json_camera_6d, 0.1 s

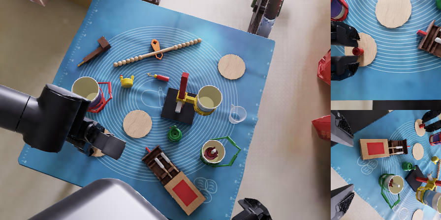R 154 263 796, -29 -26 92, 85 -52 12, 82. L -215 96 914, 0 27 96, -43 87 -25, 20. Camera 941, 0 -28 -96
{"right": {"position": [0.154, 0.263, 0.796], "rotation": [-0.443, -0.816, -0.372, 0.848, -0.516, 0.124], "gripper": 0.082}, "left": {"position": [-0.215, 0.096, 0.914], "rotation": [0.901, 0.417, -0.119, -0.434, 0.867, -0.247], "gripper": 0.020}}

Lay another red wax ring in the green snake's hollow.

{"right": {"position": [0.154, 0.263, 0.796], "rotation": [-0.443, -0.816, -0.372, 0.848, -0.516, 0.123], "gripper": 0.082}, "left": {"position": [-0.211, 0.091, 0.894], "rotation": [0.899, 0.421, -0.121, -0.438, 0.865, -0.246], "gripper": 0.008}}
